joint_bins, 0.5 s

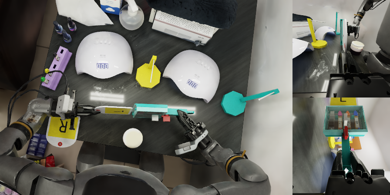R joints -43 -73 107 6 -31 -13 -70, 230 -149 88, 64 77 -6, 13 -3 99, 18. L joints -16 64 -56 19 -68 -41 -70, 193 106 80, 13 -99 -5, -98 -14 12, 3. Camera 146 30 859, 15 -9 -99, 17 -98 11

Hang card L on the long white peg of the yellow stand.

129 127 128 125 128 133 129 0 120 141 129 122 128 143 132 0
